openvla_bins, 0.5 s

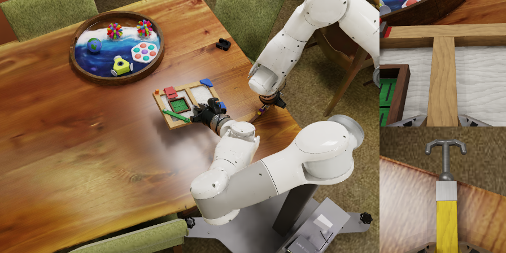R 339 -102 1442, 30 21 93, 71 60 -36, 12. L 28 -78 1354, -49 -43 76, 87 -24 43, 18. Camera 1204, 0 -51 -86

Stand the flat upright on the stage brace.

125 117 109 129 126 138 0 119 112 127 125 124 156 0
